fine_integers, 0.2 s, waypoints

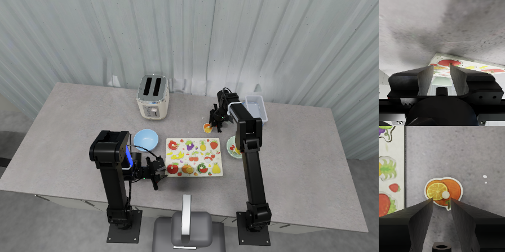R 506 -111 50, 0 34 -94, 100 7 3, 24. L 228 126 31, 23 -72 -65, 93 36 -7, 30. Camera -104 19 1037, 52 -1 -86, 2 -100 2
50604,-11080,5036,-19638,-21177,-3729,2356,22807,12621,3061,13198,19834,-6878,2999

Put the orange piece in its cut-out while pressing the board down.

51184,-10900,4327,-20274,-20712,-3439,2400,22712,12334,3237,13664,18865,-6782,3050
